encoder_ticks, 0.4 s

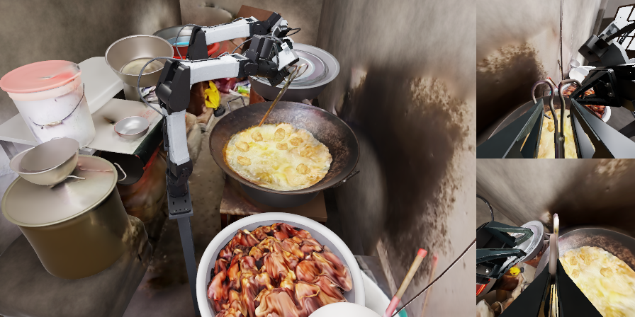R joints 25 92 85 -14 -3 30, 454 32 462, 82 44 -37, 24 -85 -48, 6. L joints 7 119 124 -51 76 44, 482 87 491, 28 -94 -17, -96 -29 3, 40. Camera 33 -1008 948, 17 76 -63, 98 -22 0
2336,3100,3013,1887,2017,2387,6,2126,3403,3457,1468,2915,2545,40

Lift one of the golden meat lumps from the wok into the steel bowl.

2336,3106,3019,1880,2016,2387,0,2126,3417,3443,1476,2896,2553,40
